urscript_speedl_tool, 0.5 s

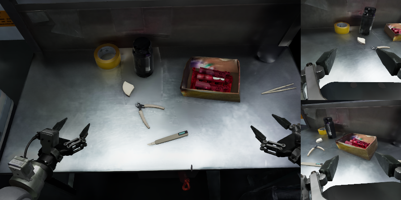R 329 675 301, -41 32 85, 89 -5 45, 80. L -252 689 312, 29 34 89, 96 -7 -28, 81. Camera 851, -2 87 49, 100 3 0

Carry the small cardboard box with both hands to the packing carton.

speedl(in_tool([-0.007, 0.023, 0.055, 0.25, -0.15, -0.19]), a=5) # right
rq_move(81) # right
speedl(in_tool([0.010, 0.091, 0.103, -0.04, -0.12, -0.07]), a=5) # left
rq_move(72) # left
